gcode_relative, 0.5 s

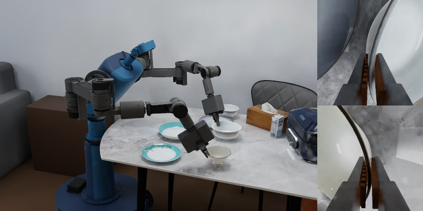R 718 -263 52, 44 25 -86, -75 -42 -51, 4. L 692 106 49, 36 -31 -88, 67 -57 48, 5. Base. Head 0 67. Camera 998 -1646 796, -33 88 -34, 94 35 0

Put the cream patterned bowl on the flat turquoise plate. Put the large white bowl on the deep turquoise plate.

T1 G91 G1 X-2.6 Y-2.1 Z16.6 A-0.5 B0.5 C0.0 S0.0
T2 G91 G1 X-1.4 Y1.5 Z18.6 A0.4 B0.4 C0.0 S0.0
